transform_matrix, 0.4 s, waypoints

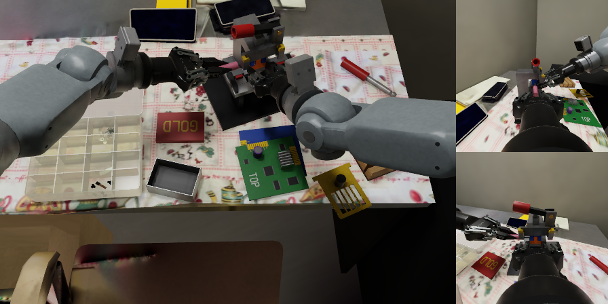R 724 -93 111, 82 26 -50, 30 -96 -1, 38. L 707 -25 137, 28 -89 -36, -96 -30 0, 16. Camera 111 13 876, 47 -3 -88, -7 -100 0
right matrix: 0.486 0.296 0.823 0.724 0.138 -0.955 0.262 -0.093 0.863 -0.014 -0.505 0.111; gripper: 0.038
left matrix: 0.104 -0.955 0.277 0.707 -0.345 -0.296 -0.890 -0.025 0.933 -0.004 -0.361 0.137; gripper: 0.016

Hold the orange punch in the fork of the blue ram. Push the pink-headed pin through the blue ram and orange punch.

right gripper: 0.000
left matrix: 0.108 -0.955 0.278 0.711 -0.342 -0.298 -0.891 -0.038 0.934 0.001 -0.358 0.136; gripper: 0.000
